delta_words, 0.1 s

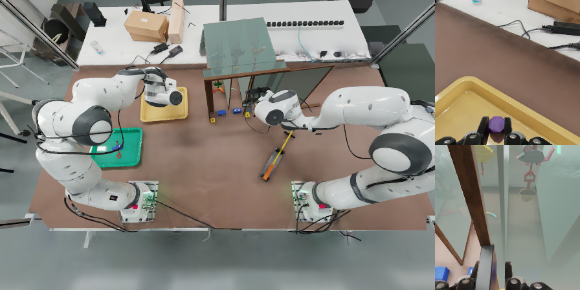R 180 845 558, -13 71 69, 99 1 17, 24. L -385 917 684, -50 63 60, 76 -1 65, 17. Camera 1051, -1 95 32, 100 2 0

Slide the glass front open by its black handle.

R right 68 up 6 away 1 cw 2 close 1 L close 17
